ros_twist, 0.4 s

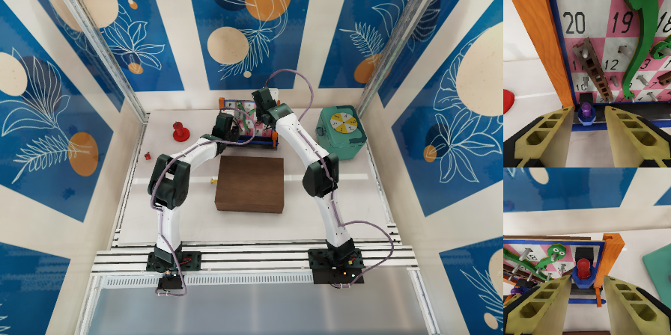R 553 -73 211, 73 -8 -68, -9 -100 2, 41. L 536 98 127, 78 -13 -61, -14 -99 3, 40. Camera -146 7 973, 50 0 -87, -2 -100 -1

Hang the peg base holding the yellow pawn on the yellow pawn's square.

right_twist: {linear: {x: 0.000, y: 0.000, z: 0.001}, angular: {x: 0.01, y: 0.00, z: -0.01}}
right_gripper: {position: 0.041}
left_twist: {linear: {x: -0.001, y: 0.000, z: -0.002}, angular: {x: 0.01, y: 0.01, z: 0.00}}
left_gripper: {position: 0.041}
